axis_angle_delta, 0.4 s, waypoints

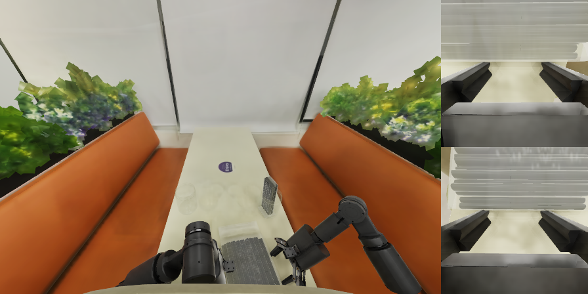R 346 -212 21, -9 46 -88, 98 18 -1, 77. L 309 -10 18, 3 -19 -98, -98 -18 1, 77. Base. Camera 112 2 697, 85 0 -53, 1 -100 0

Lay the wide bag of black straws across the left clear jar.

right position: 0.2 0.0 3.5; rotation: 0.19 -0.69 0.70 0.6; gripper: 7.8
left position: 0.1 0.0 3.4; rotation: 0.13 0.07 0.99 0.3; gripper: 7.8
base: 0.0 0.0 0.0
